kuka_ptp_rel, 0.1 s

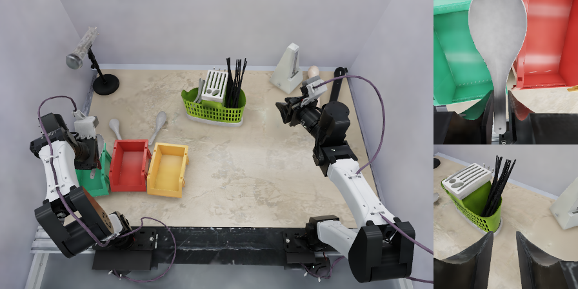R joints 5 62 42 15 -24 -2, 368 -193 279, 86 50 -10, 51 -86 -1, 30. L joints 32 73 55 -55 15 27, 217 409 128, 37 -6 -93, 1 -100 7, 14. Camera -152 11 975, 47 0 -88, 1 -100 0

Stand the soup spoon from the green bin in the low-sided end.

R: GRIP(30.5)
L: PTP_REL {A1 -1.51, A2 0.29, A3 0.55, A4 0.72, A5 1.64, A6 -0.26}
L: GRIP(0.0)
